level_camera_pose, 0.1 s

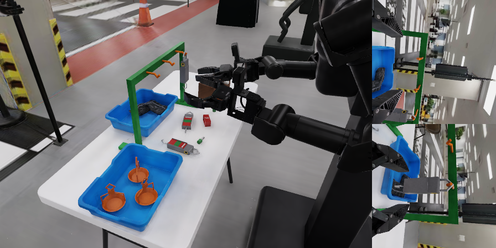R 52 500 1138, -97 16 19, 19 2 98, 72. L 8 414 849, -84 -9 54, 54 -13 83, 104. Camera 721, 0 57 83, 100 0 0
R513625534403516519519502598072 L502604462416491554554487583104

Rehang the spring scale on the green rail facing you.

R512626533403517519519501598071
